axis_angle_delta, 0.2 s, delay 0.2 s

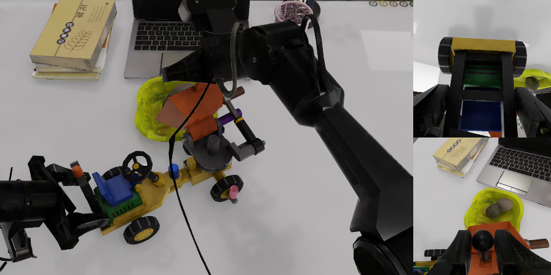R 474 -25 236, 55 43 -71, 45 -87 -18, 22. L 307 147 109, 36 -63 -69, 87 49 0, 66. Camera 6 -37 726, 56 -1 -83, -1 -100 0

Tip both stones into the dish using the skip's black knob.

right position: 0.8 0.7 -0.6; rotation: -0.65 0.63 0.42 1.4; gripper: 1.2
left position: 0.0 0.0 0.0; rotation: -0.34 0.68 0.65 0.1; gripper: 6.0
